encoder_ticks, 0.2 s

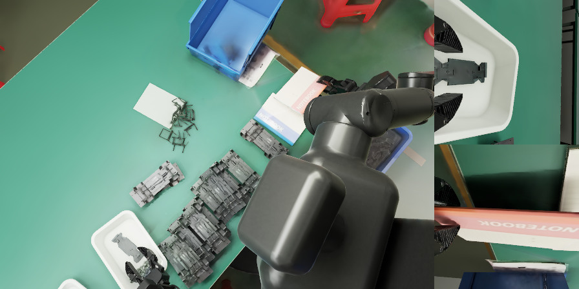R joints 53 -33 -9 -49 43 -24 -38, -43 -609 30, 69 -32 -65, 61 -24 76, 25. L joints 17 24 -6 -74 17 -12 -14, 388 304 48, 85 -25 -47, -28 -96 1, 57. Camera 172 34 1224, 8 -19 -98, -93 -37 0
2646,1675,1944,1487,2543,1779,1615,25,2247,2323,1984,1201,2243,1910,1888,57

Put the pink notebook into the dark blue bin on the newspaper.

2698,1687,1913,1419,2536,1789,1577,1,2247,2323,1984,1203,2243,1908,1888,64
